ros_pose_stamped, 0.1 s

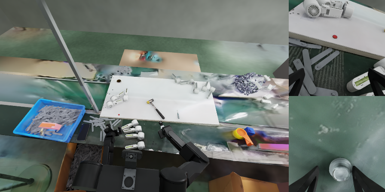R 424 -212 -11, 11 5 -99, 44 -90 0, 52. L 438 227 56, 92 -2 -38, 10 -96 28, 99. Camera -66 -61 1167, 62 4 -78, 8 -100 2
right_pose: {position: {x: 0.4243, y: -0.2118, z: -0.0108}, orientation: {x: -0.972, y: -0.224, z: -0.061, w: 0.014}}
right_gripper: {position: 0.0518}
left_pose: {position: {x: 0.4377, y: 0.2265, z: 0.0559}, orientation: {x: 0.824, y: 0.119, z: 0.547, w: 0.090}}
left_gripper: {position: 0.0992}

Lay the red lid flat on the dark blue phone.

right_pose: {position: {x: 0.4232, y: -0.2152, z: 0.0319}, orientation: {x: -0.972, y: -0.224, z: -0.068, w: 0.011}}
right_gripper: {position: 0.0503}
left_pose: {position: {x: 0.4379, y: 0.2275, z: 0.0540}, orientation: {x: 0.824, y: 0.119, z: 0.547, w: 0.090}}
left_gripper: {position: 0.0985}
